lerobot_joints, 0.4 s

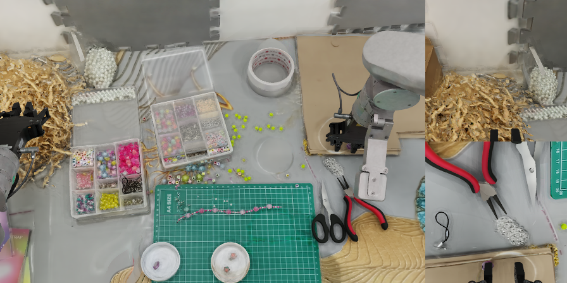R joints 97 35 -126 -84 -10 -29 52, 437 -210 50, 1 0 -100, 21 98 0, 23. L joints 9 53 -3 -115 -65 37 23, 506 353 162, 87 -1 -50, -1 -100 -1, 13. Camera 114 73 859, 40 -4 -92, -10 -100 0
{"right_j1.pos": 96.9, "right_j2.pos": 35.0, "right_j3.pos": -125.8, "right_j4.pos": -83.9, "right_j5.pos": -10.4, "right_j6.pos": -28.9, "right_j7.pos": 51.6, "right_grip.pos": 33, "left_j1.pos": 8.8, "left_j2.pos": 52.6, "left_j3.pos": -2.8, "left_j4.pos": -114.9, "left_j5.pos": -64.9, "left_j6.pos": 37.0, "left_j7.pos": 23.4, "left_grip.pos": 19}

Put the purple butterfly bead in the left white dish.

{"right_j1.pos": 94.2, "right_j2.pos": 34.2, "right_j3.pos": -126.6, "right_j4.pos": -77.2, "right_j5.pos": -15.9, "right_j6.pos": -35.8, "right_j7.pos": 46.1, "right_grip.pos": 34, "left_j1.pos": 8.8, "left_j2.pos": 52.6, "left_j3.pos": -2.8, "left_j4.pos": -114.9, "left_j5.pos": -64.9, "left_j6.pos": 37.0, "left_j7.pos": 23.4, "left_grip.pos": 20}
